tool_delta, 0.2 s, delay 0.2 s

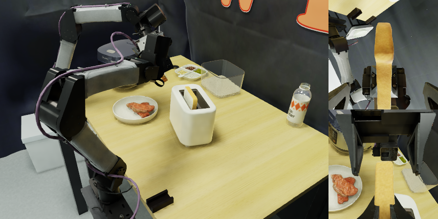R -29 379 898, 0 28 96, 90 -42 13, 7. L -35 377 953, 31 38 -87, 90 -43 13, 79. Camera 697, 0 54 84, 100 0 0

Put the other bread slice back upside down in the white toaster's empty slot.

R494526508504491504497 L502496466501500500501
